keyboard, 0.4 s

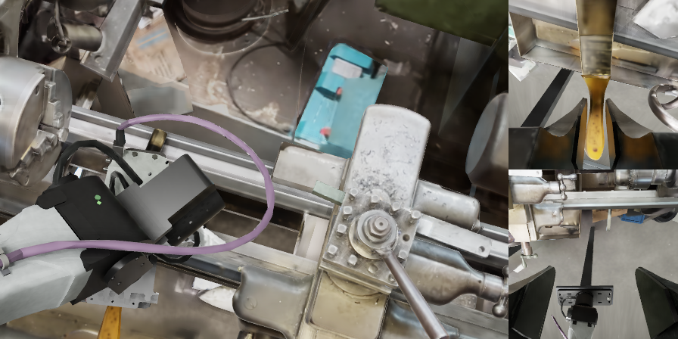R 307 477 22, 13 89 43, 95 1 -32, 87. L -145 748 140, -15 96 22, 98 17 -8, 19. Camera 785, 1 94 35, 100 -1 0

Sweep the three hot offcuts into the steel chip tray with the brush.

L> x19
